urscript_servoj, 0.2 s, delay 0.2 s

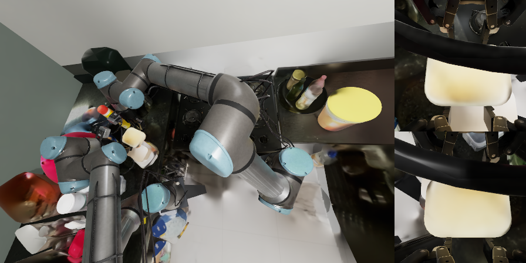R joints 135 -54 61 -95 -74 85, 368 359 320, -21 17 -96, 64 77 0, 47. L joints 100 -124 134 -111 -102 -132, 278 435 323, 21 -17 -96, -63 -78 0, 49. Camera -28 -22 954, 40 10 -91, -23 -95 -20
servoj([2.3639, -0.9500, 1.0630, -1.6609, -1.2997, 1.4815]) # right
rq_move(117) # right
servoj([1.7443, -2.1592, 2.3416, -1.9402, -1.7779, -2.2987]) # left
rq_move(113) # left

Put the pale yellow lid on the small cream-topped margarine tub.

servoj([2.4475, -1.0010, 1.2390, -1.8199, -1.2926, 1.5867]) # right
rq_move(116) # right
servoj([1.8860, -2.2721, 2.4630, -1.9093, -1.8124, -2.1358]) # left
